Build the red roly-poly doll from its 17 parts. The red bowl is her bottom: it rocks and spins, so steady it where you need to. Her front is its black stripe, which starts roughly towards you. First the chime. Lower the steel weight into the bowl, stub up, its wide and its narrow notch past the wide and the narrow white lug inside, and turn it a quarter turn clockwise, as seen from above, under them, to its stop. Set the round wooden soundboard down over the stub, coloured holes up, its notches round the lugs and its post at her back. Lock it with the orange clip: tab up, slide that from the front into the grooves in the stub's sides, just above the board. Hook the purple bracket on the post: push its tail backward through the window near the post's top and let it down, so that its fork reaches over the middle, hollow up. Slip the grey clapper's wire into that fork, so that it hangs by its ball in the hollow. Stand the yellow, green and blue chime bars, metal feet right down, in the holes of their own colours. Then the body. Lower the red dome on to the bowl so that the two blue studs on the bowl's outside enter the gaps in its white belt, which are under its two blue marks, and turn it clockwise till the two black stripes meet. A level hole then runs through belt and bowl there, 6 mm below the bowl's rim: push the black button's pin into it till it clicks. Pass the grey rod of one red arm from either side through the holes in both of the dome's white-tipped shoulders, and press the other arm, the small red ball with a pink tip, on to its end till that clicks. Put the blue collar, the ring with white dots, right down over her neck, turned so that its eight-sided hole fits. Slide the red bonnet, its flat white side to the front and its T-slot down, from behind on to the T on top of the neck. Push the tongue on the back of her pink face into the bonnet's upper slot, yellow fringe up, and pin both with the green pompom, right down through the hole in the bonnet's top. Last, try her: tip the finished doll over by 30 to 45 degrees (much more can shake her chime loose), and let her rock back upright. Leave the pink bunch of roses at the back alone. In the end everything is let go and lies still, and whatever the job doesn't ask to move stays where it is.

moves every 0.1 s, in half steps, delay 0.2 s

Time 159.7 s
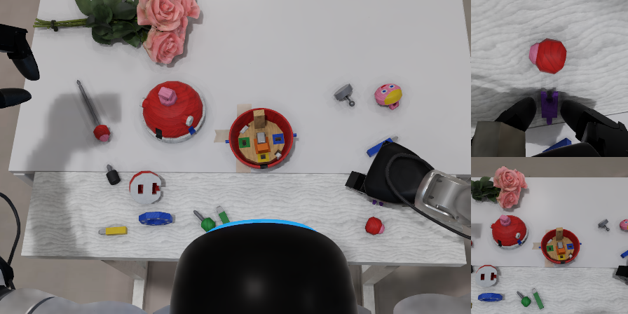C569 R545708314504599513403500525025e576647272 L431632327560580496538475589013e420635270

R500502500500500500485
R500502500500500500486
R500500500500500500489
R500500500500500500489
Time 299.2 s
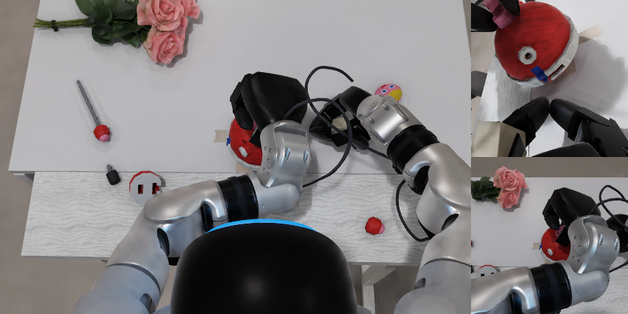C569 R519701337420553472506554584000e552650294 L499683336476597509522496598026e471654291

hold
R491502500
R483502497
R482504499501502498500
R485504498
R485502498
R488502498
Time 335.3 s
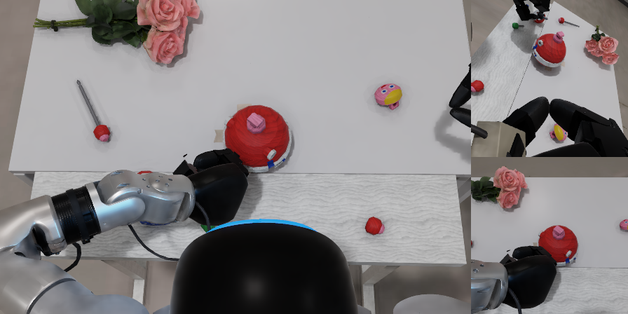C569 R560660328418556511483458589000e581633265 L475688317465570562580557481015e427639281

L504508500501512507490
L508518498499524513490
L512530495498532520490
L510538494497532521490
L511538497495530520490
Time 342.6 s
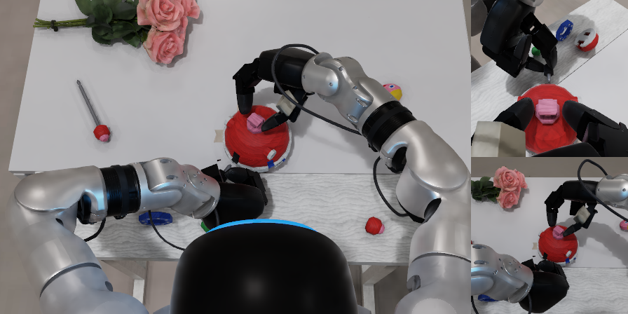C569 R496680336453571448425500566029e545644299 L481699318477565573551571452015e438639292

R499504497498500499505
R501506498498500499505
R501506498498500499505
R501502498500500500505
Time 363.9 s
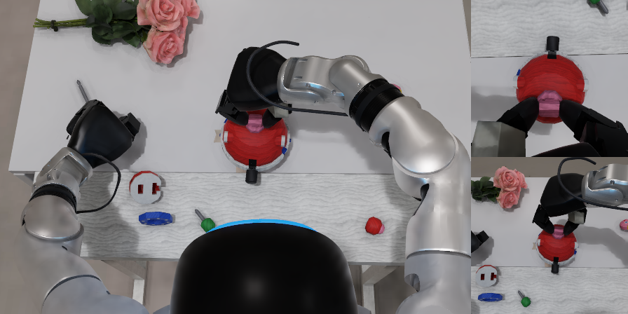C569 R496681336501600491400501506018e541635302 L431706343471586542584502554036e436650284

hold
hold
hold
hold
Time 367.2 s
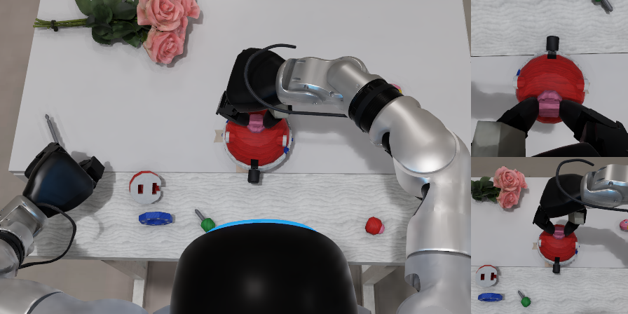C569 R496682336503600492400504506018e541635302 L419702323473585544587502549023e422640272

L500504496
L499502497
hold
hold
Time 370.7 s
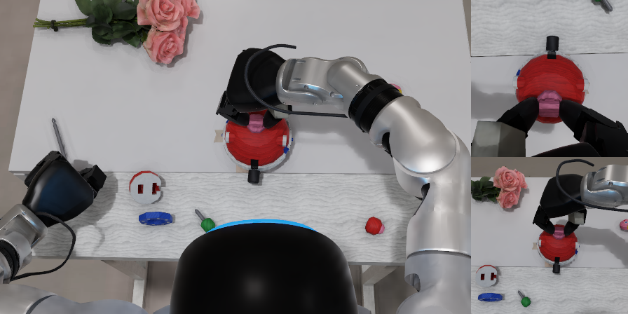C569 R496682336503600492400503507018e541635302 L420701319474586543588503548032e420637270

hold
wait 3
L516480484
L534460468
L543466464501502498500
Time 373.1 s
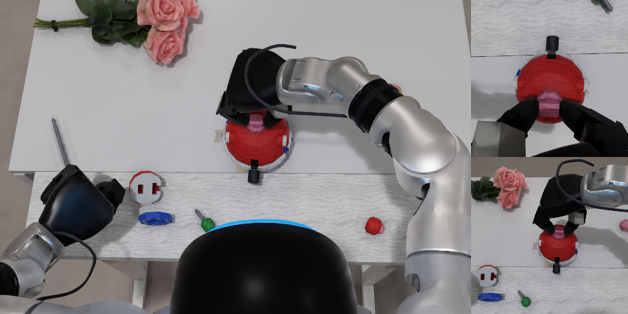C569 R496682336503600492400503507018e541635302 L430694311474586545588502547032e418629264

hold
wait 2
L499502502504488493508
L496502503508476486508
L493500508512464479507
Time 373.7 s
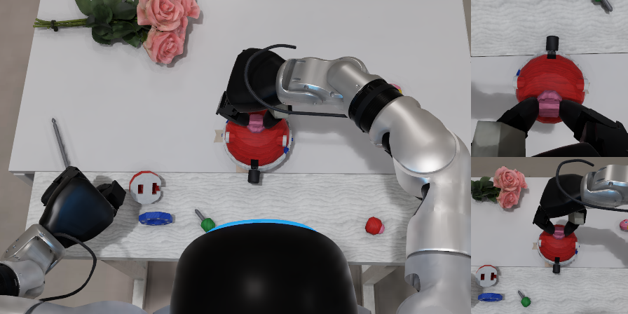C569 R496682336503600492400503507018e541635302 L431694310474586544588502547032e418630264

L490496513513460480506
L490496513513460480505
L490496513513460480505
L490496513512460479505
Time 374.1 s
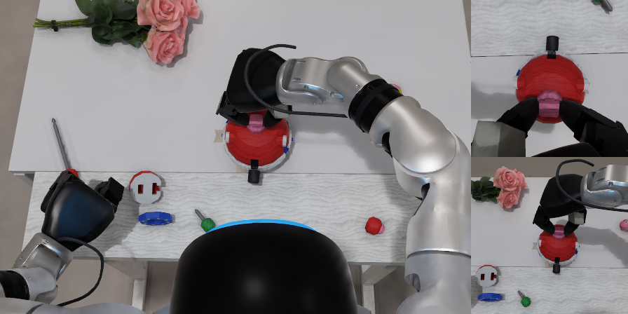C569 R496682336503600492400503507018e541635302 L430695310476587544578490562035e418633264

L491498511512462479500
L490498510512462479500
L490496510513462480500
L490496513513460480500
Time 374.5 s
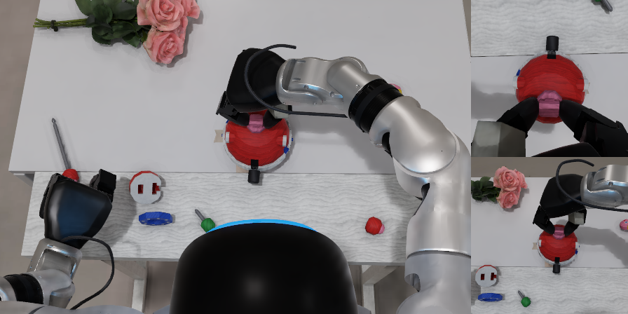C569 R496682336503600492400503507018e541635302 L429696311477587544560478577036e418637263

L491496511513460480500
L490496510513462480500
L490496510513462480500
L490496513512462479500
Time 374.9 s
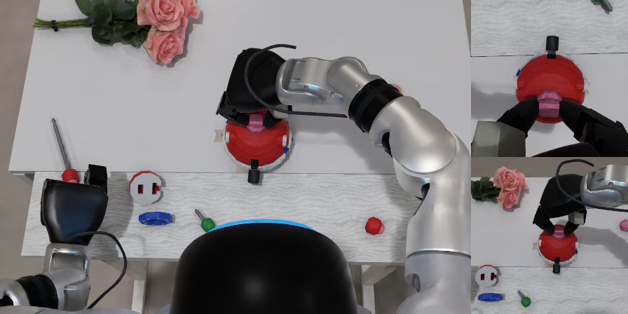C569 R496682336503600492400503507018e541635302 L428696312478587544538466586036e419641262

L490498513512462479500
L489496512512462479500
L487498511513462480500
L485496510513460480500
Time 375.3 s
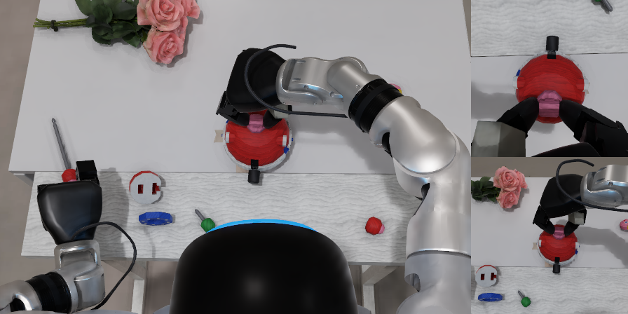C569 R496682336503600492400503507018e541635302 L427697313479587544514458590036e421646260

L487498511513460480500
L490496510510474487500
L492494507505488496500
L494494503
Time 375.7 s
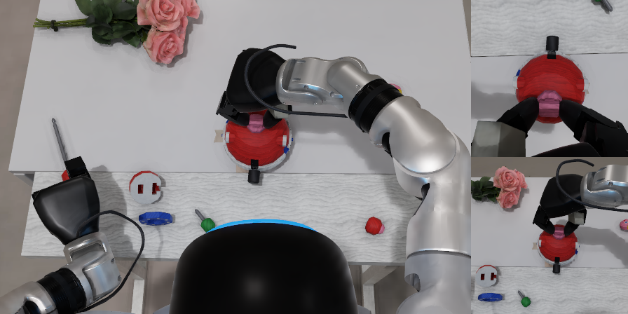C569 R496682336503600492400503507018e541635302 L426697315480587545489452587036e423651259

L496496503
L498496503
L498496503
L499496502
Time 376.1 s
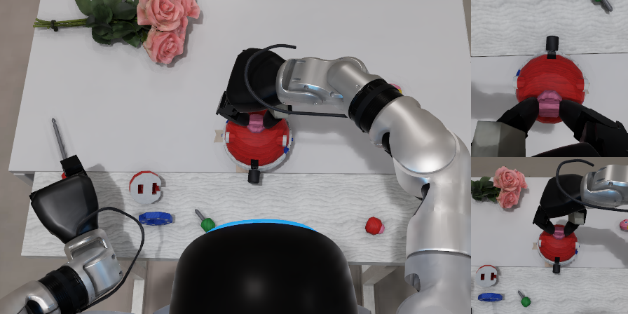C569 R496682336503600492400503507018e541635302 L425697315479587546486451586036e424652259

hold
hold
hold
hold
L497502501505486491500
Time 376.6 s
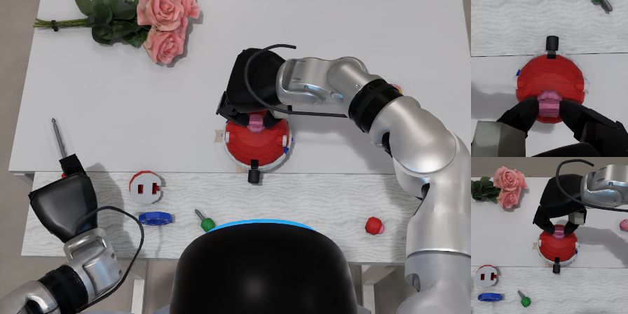C569 R496682336503600492400503507018e541635302 L425697315479586546486451586036e424652259

L496502503507474483500
L493502505511464481500
L490500506511462481500
L489502503511460481500
L487502502509460480500
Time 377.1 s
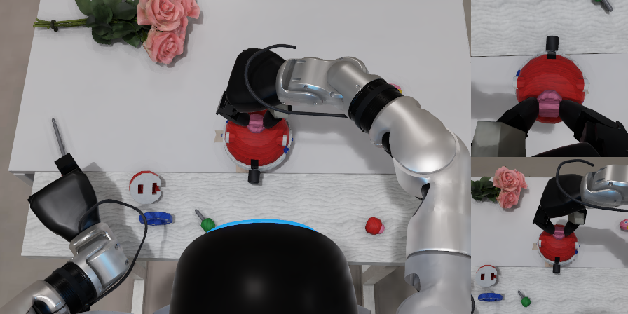C569 R496682336503600492400503507018e541635302 L425697316481586547469449581036e427656258

L487502502510460478500
L489502503512460479500
L490502506512462479500e542534503
L490502506511462481500
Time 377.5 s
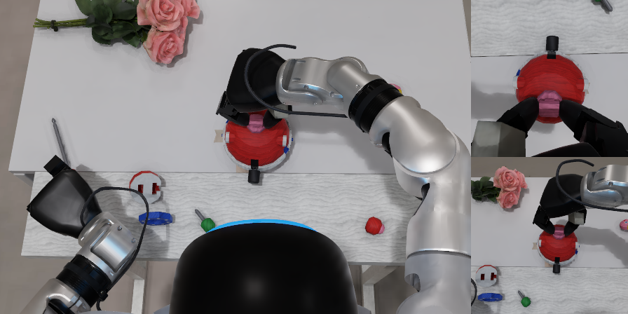C569 R496682336503600492400503507018e541635302 L424697317481586547445451567036e432661258

L484498507511462484500
L484498507511462484500
L486500508511462481500
L489504508512462479500
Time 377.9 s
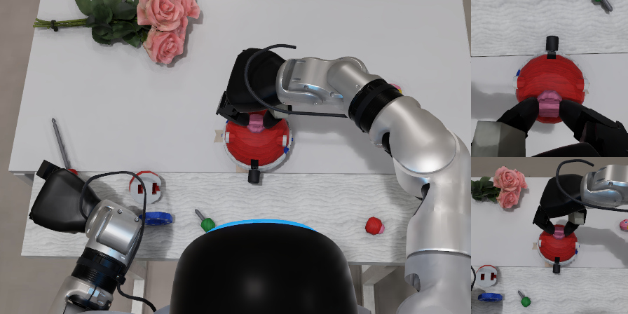C569 R496682336503600492400503507018e541635302 L423698318481586548425456549036e439666260

L492508507510462478500
L492510507509462480500
L492510510511464481500
L493510508512464479500e546504533
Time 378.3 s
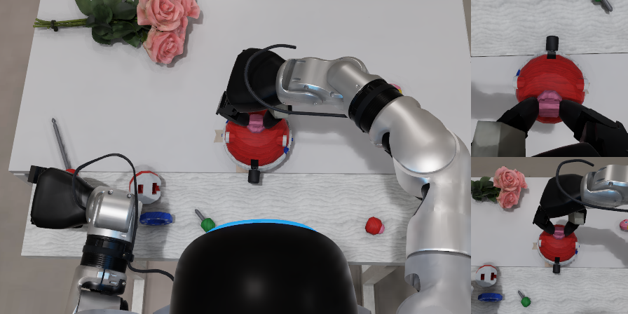C569 R496682336503600492400503507018e541635302 L420699319480585549411464527036e445668264

L496512511512464479500e547502535
L491508511511464481500
L487510511510464483500
L494512510511464481500
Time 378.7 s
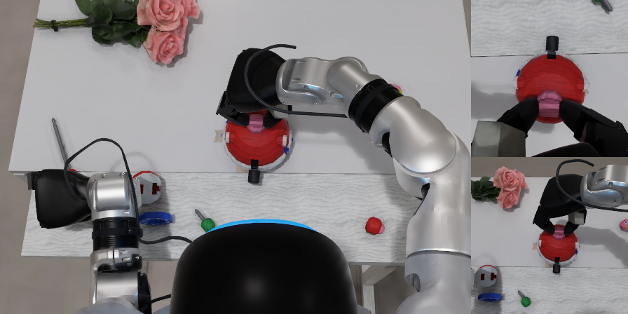C569 R496682336503600492400503507018e541635302 L419701321481584550403476503036e452669270

L498514512510468483500
L502514513511470484500
L504512514510478487500e519484531
L506510515510480487500e518482533
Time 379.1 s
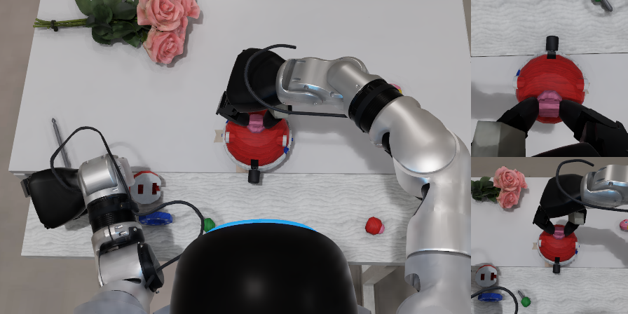C569 R496682336503600492400503507018e541635302 L417703322479584550403487480036e455666277

L501510514508480490500
L498508515507482492500
L502504513505490496500
L503496511
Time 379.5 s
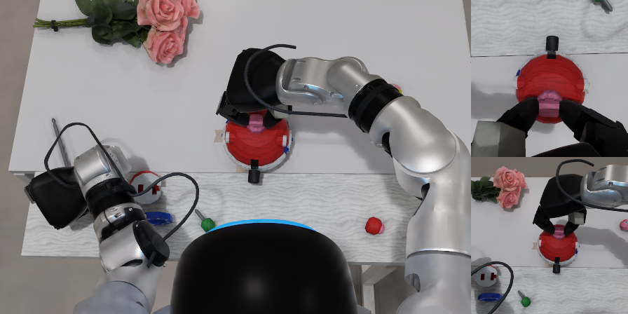C569 R496682336503600492400503507018e541635302 L416706322479583551407498464036e456663282

L508496511
L508494511501506503500
L508494511501506503500
L507494513501506503500
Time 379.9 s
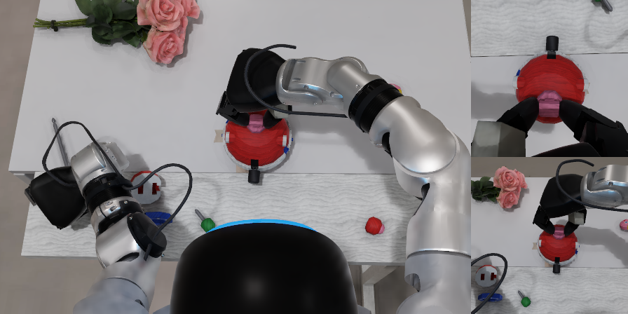C569 R496682336503600492400503507018e541635302 L416706323478583551408500460037e456661284

L508496511
L504496509
L502496508
L502496505
L501498503
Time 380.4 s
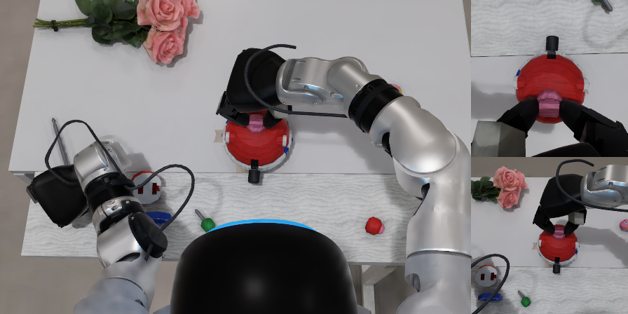C569 R496682336503600492400503507018e541635302 L417706323478583551408499462037e456661284

hold
hold
L499498502502500501462
L499498502502500501462
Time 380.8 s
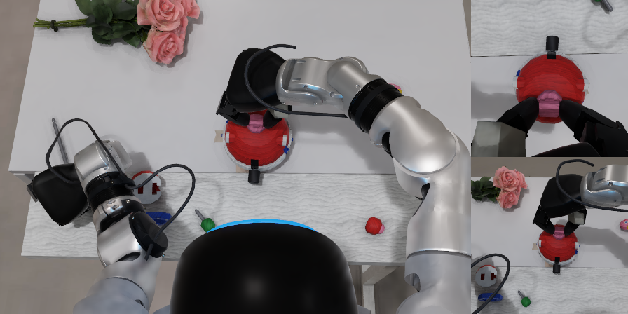C569 R496682336503600492400503507018e541635302 L417706324478583551407499462037e456661284

L500500500500500500474
L499500497500500500481
L499502497500500500481
L498500499500500500481
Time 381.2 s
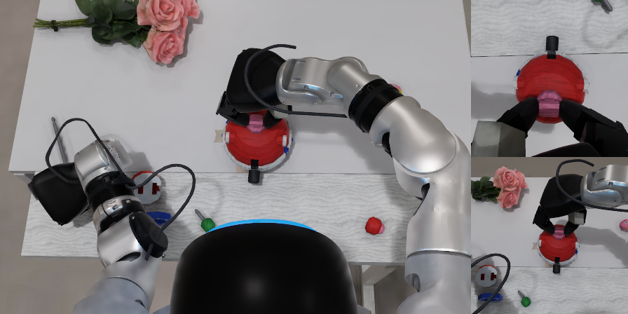C569 R496682336503600492400503507018e541635302 L417706324478583552407499462023e456661284

L499502497
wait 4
L500492500500516500490
L502486501500532500490
L504478505502542501490
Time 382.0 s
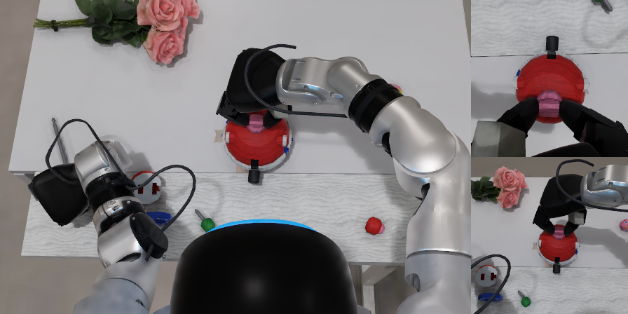C569 R496682336503600492400503507018e541635302 L417706324479583552407500463023e456662283

L509472509503546502490
L509470512503546502490
L514472512503548502490
L522474514503548499490
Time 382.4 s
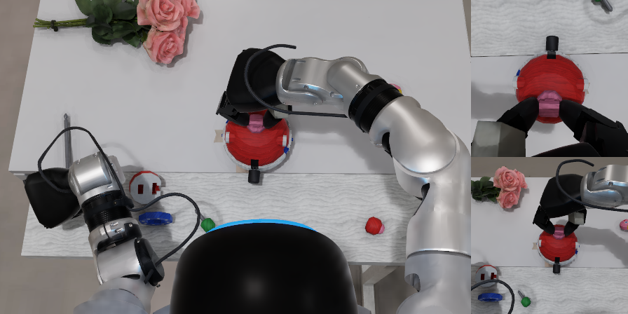C569 R496682336503600492400503507018e541635302 L417704323492583556401500485023e454666277

L528476516504548497490
L532476516504546497490
L535478515504546497490
L539478517504544497490
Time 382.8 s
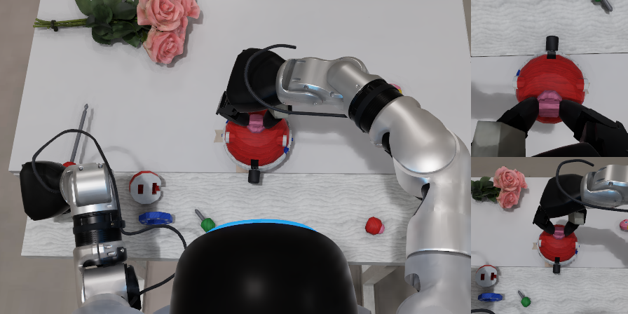C569 R496682336503600492400503507018e541635302 L420699325507582557401499514023e447667271

L539478517503544499490
L541478516503544499490
L541478516505544498490
L544478520505544498490
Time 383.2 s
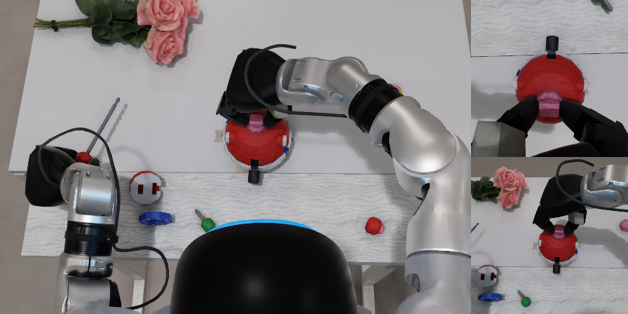C569 R496682336503600492400503507018e541635302 L427696328523582553409499541023e441665267

L544476520505544498490
L544478520504544497490
L543476522506542497490
L542476523506542497490
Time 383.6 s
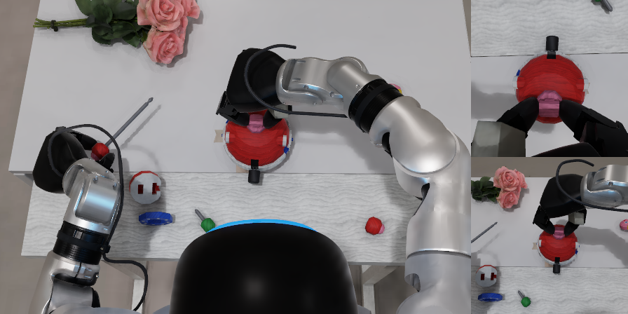C569 R496682336503600492400503507018e541635302 L435693331537581545424498565023e435662267

L537476523506542497490
L534478521505544498490
L532480520505542498490
L516484516505526498490
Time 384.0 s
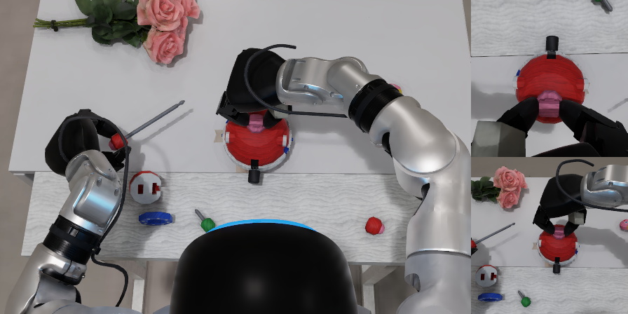C569 R496682336503600492400503507018e541635302 L443690333549581534445499583023e431658268

L512486516507526499490
L509484517507528499490
L504482518509524500490
L505482516510524499490
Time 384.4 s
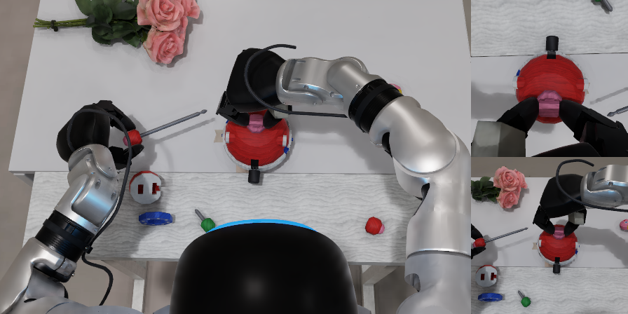C569 R496682336503600492400503507018e541635302 L448690334556580522464500593023e428654269

L505484516509528500490
L499482518509524500490
L499486518509528500490
L498488515509534500490
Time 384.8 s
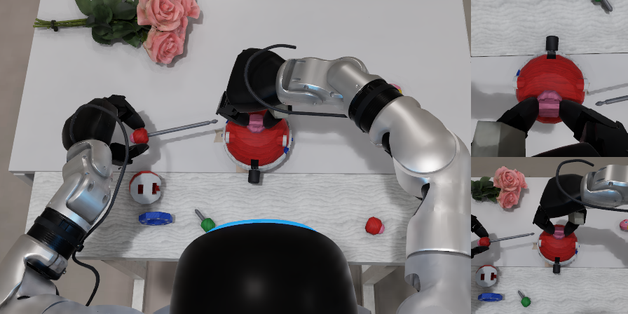C569 R496682336503600492400503507018e541635302 L451689335559579512481499598023e427652269

L498488515509540500490
L499490513510542499490
L495488513510526499490
L491486511507510499490
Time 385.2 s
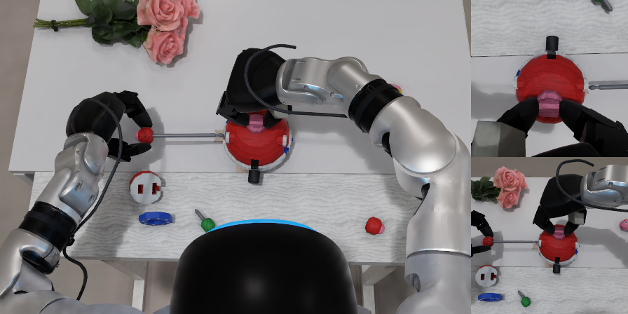C569 R496682336503600492400503507018e541635302 L453690335561579499504498600023e426650271

L491484511507500499490
L489482515507496499490
L489482515507496499490
L489482516507496499490
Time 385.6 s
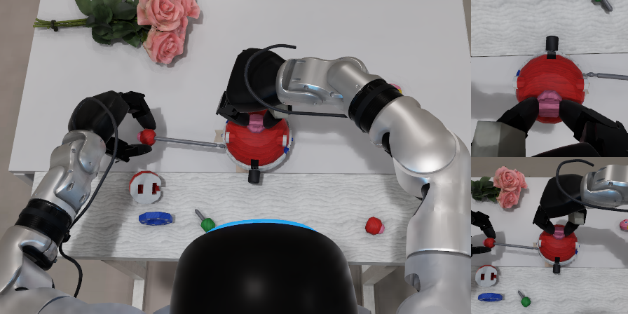C569 R496682336503600492400503507018e541635302 L453691335561579494514497599023e426649272

L489484515507496499490
L492488510
L498494503
hold
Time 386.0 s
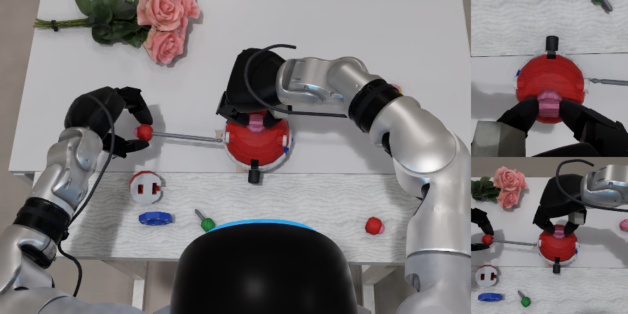C569 R496682336503600492400503507018e541635302 L452689336561579497512495599023e426649272

hold
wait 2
R499502502497500498490 L498502499498498499490
R498502503 L497504501497496498490
R500502504494500499490 L497506501495494497490
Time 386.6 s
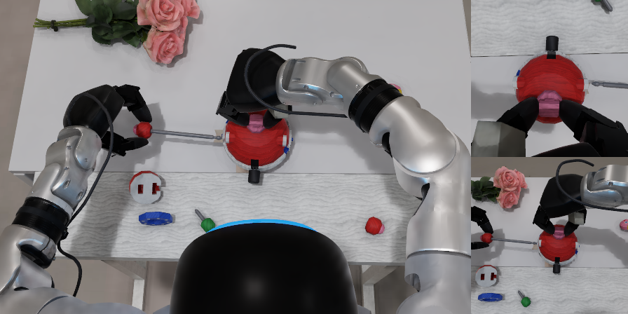C569 R496682336503600492400504506018e541635302 L452688337561579498512493599023e426649272

R500502504494500499490 L499508502493494496490
R500504504492500498490 L501506503493494496490
R501504503492500498490 L501506503495494497490
R503504502 L502504501
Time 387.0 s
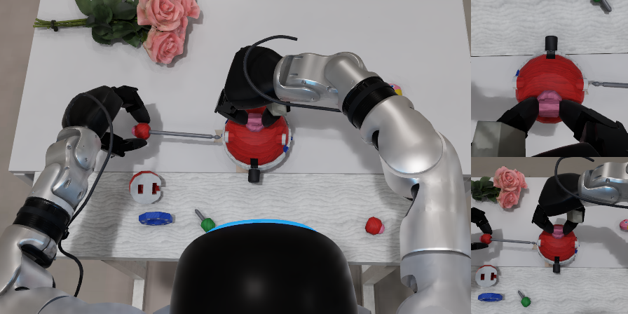C569 R496682337504599489400504506018e538636302 L451689337561579498509496599023e427650272

R503504499 L503502502
R501504498 L503500502
L503500502
L503500502
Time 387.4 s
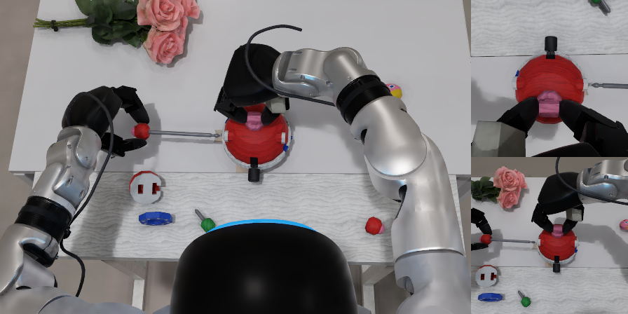C569 R495682337504599487400505506018e534636302 L451690337561579498507497600023e427650272

L504500500
L504498500
hold
hold
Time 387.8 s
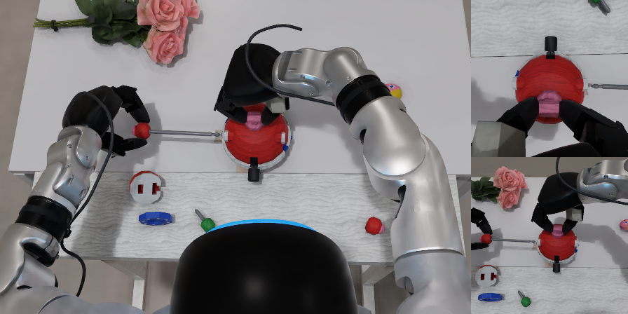C569 R495682337504599487400505506018e534636302 L451690337562579498507497600023e427650272

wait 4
L499502497
L500502496499500497490
L502502497
L504502497
L505500498
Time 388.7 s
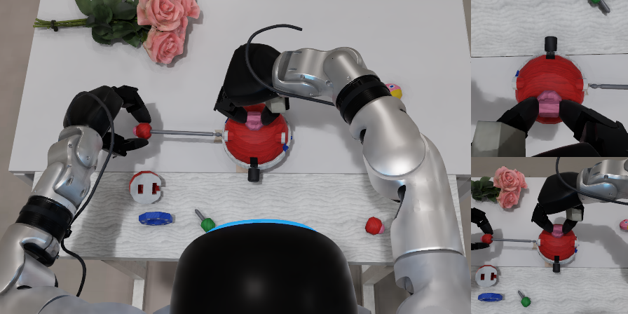C569 R495682337504599487400505506018e534636302 L452690337563578497507498600023e427650272

L508500498
L508502498
L508502498
L508504498
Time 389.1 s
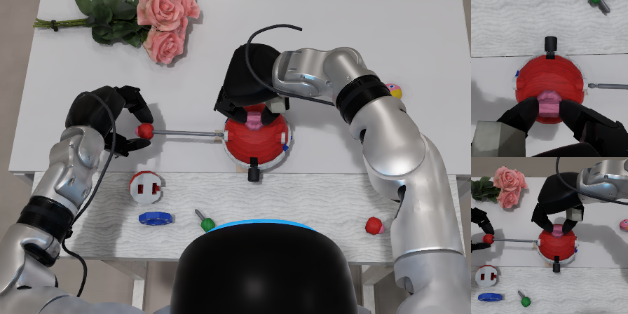C569 R495682337504599487400505506018e534636302 L453690337563578497507497600023e427650272

L508502498
L510502499
L512500500
L513498498
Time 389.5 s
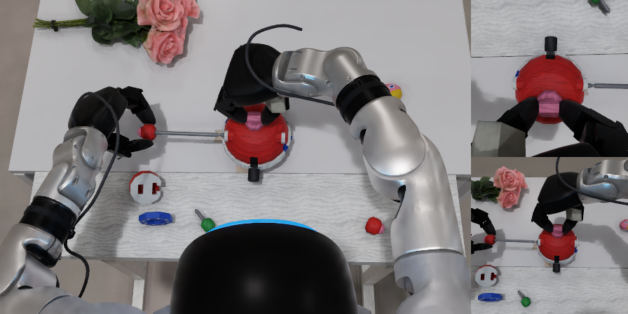C569 R495682337504599487400505506018e534636302 L454690337563578497507498600023e427650272

L514498499
L512500500
L512502500
L509500500
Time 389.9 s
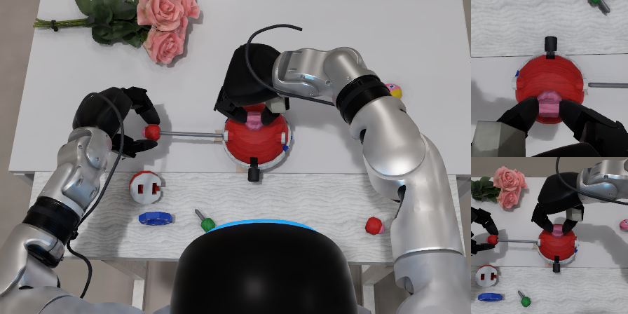C569 R495682337504599487400505506018e534636302 L456690336563577497507498600023e428651272

L509498500
L509496500
L512494500
L512496500
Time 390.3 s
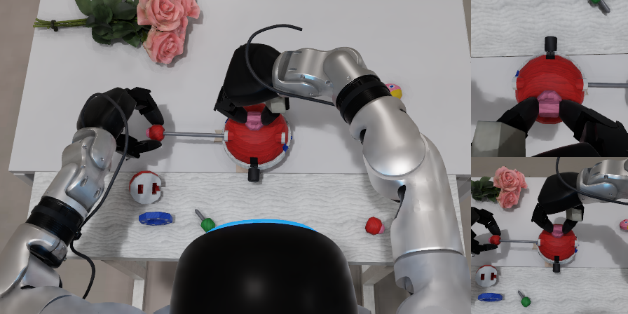C569 R495682337504599487400505506018e534636302 L457690336564577497507499600023e428651273

L512498500
L512502502
L512504502
L511502501
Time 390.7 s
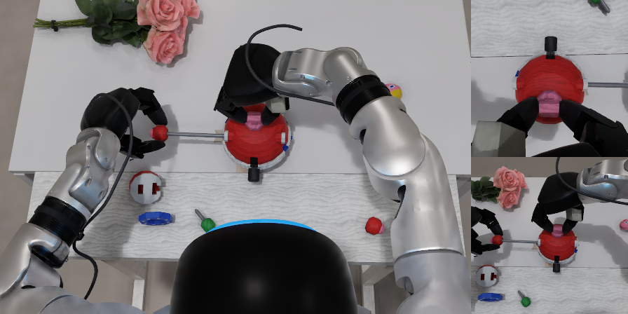C569 R495682337504599487400505506018e534636302 L459690336564577497506499600023e428651273

L508498502
L506496501
L509496500
L509498500
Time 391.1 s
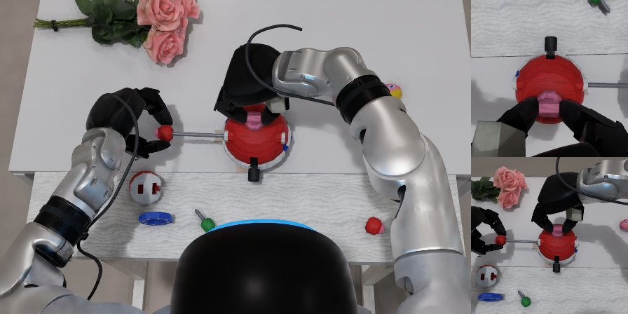C569 R495682337504599487400505506018e534636302 L461690336564577497507499600023e429652273

L512500500
L511502501
L511502501
L510500503
